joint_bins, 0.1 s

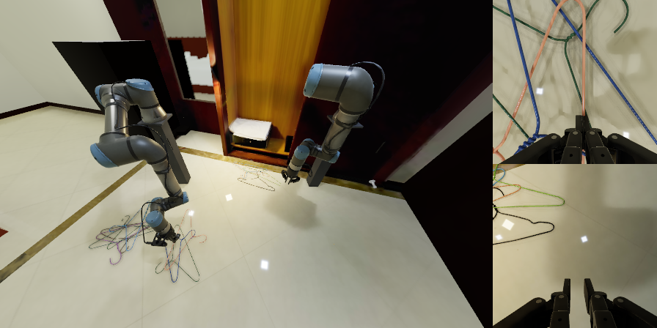R joints -304 -164 -122 14 84 -183, -232 -292 293, 10 4 -99, -51 -85 -8, 20. L joints -243 -198 -64 -5 91 29, -570 495 43, -7 -3 -100, 3 100 -3, 3. Camera -891 -8 1075, 73 2 -68, 3 -100 0

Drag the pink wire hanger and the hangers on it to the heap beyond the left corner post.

128 128 128 128 128 128 58 120 128 126 131 128 128 1
